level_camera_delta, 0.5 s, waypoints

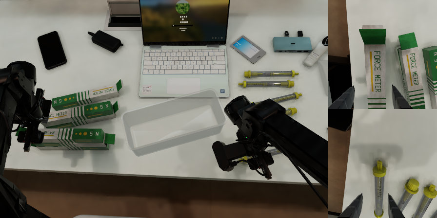R 193 791 251, 15 99 1, -24 2 97, 34. L -389 721 311, -17 99 -2, 2 2 100, 49. Camera 850, -6 89 45, 100 7 0

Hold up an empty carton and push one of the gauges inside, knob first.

R504547505501498501490 L493539502501501500488
